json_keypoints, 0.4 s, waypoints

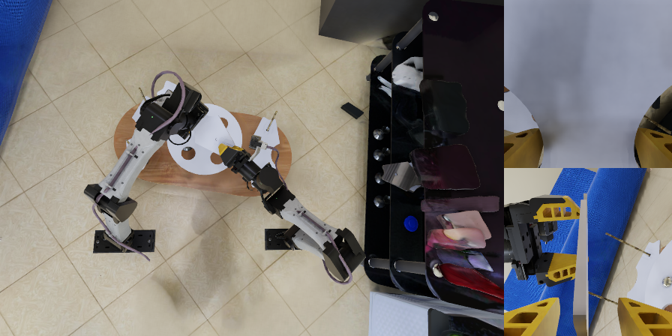R 282 -39 432, 69 72 -1, 33 -33 -88, 39. L 368 58 444, 39 -27 -88, 64 -61 47, 61. Camera -14 -4 1370, 24 -12 -96, -1 -99 12
{"right": {"points": [198.7, -125.5, 432.5, 271.8, -29.1, 457.6, 291.4, -48.4, 405.6]}, "left": {"points": [321.2, 90.4, 549.4, 394.0, 33.4, 462.9, 342.6, 82.5, 424.9]}}

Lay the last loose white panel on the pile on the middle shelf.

{"right": {"points": [199.7, -122.0, 429.4, 279.8, -32.3, 435.0, 286.2, -39.2, 417.3]}, "left": {"points": [322.7, 89.3, 545.7, 388.8, 38.9, 453.7, 348.3, 77.2, 425.0]}}
